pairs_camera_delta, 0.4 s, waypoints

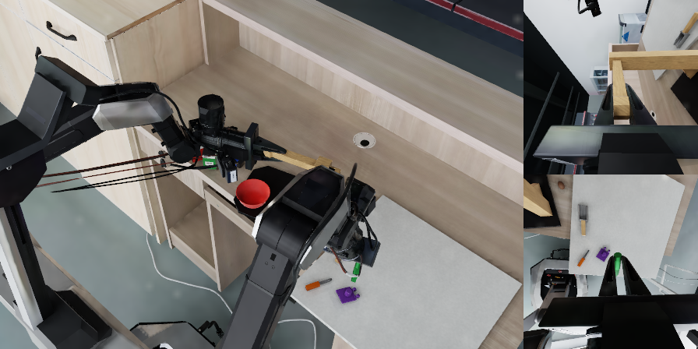R 197 162 1062, 42 36 83, 83 23 -51, 11. L 43 -44 1170, 94 26 -24, 1 66 75, 18. Camera 1073, 0 -66 -75

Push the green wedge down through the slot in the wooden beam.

R: position x=-39 y=-104 z=-24 rotation rx=+20.4 ry=+20.8 rz=-1.3 grip=-11 | L: rotation rx=+0.0 ry=+0.0 rz=+0.0 grip=-18
